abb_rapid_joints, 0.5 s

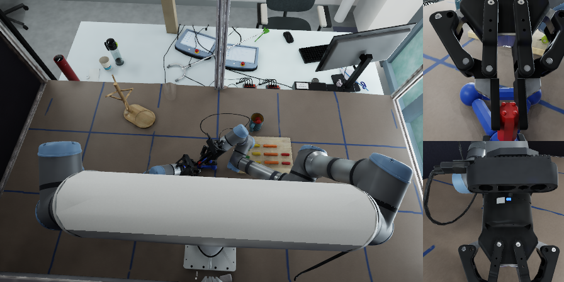R joints 33 -30 33 7 145 -12, 402 84 76, -40 71 -58, 87 49 0, 16. L joints -19 -113 -77 -173 -85 -20, 400 89 19, 39 -67 -63, -86 -50 0, 34. Camera -144 5 1489, 44 1 -90, 4 -100 1
T_ROB_R: MoveAbsJ [33.0,-30.0,33.4,6.5,145.1,-12.2], vmax, fine, tool0;
T_ROB_R: g_MoveTo 16.5;
T_ROB_L: MoveAbsJ [-19.0,-113.4,-76.8,-172.8,-85.0,-20.2], vmax, fine, tool0;
T_ROB_L: g_MoveTo 34.2;

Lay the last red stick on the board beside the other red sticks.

T_ROB_R: MoveAbsJ [37.3,-48.5,74.9,-44.4,140.7,-30.7], vmax, fine, tool0;
T_ROB_R: g_MoveTo 0.2;
T_ROB_L: MoveAbsJ [-18.9,-113.3,-76.7,-172.5,-85.2,-20.2], vmax, fine, tool0;
T_ROB_L: g_MoveTo 0.3;
